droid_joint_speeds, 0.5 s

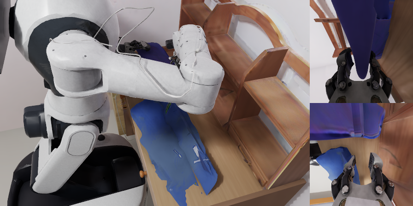R joints 3 -65 -12 -98 -16 -11 54, 395 36 169, 12 40 -91, 99 -5 11, 40. L joints 94 -25 -24 -131 156 22 -69, 286 233 177, 98 -3 -22, -22 -1 -98, 47. Camera 49 -735 833, 19 68 -71, 96 -28 0

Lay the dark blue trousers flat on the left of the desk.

[0.00, 0.00, 0.00, 0.00, 0.00, 0.00, 0.00, 0.67, 0.33, -0.09, 0.12, 0.17, 0.47, 0.19, -0.17, 0.97]
